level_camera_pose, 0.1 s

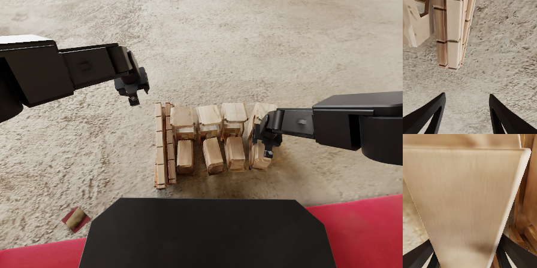R 265 684 335, 1 100 -2, -98 1 19, 60. L -227 510 458, 0 99 17, -96 5 -27, 55. Base. Camera 762, 1 87 49, 100 -1 0
R566671334501600498402501519060 L443627365500599517404505473055 B500500500

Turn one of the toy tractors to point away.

R572667332503600495404504528019 L443628365500599517404505473055
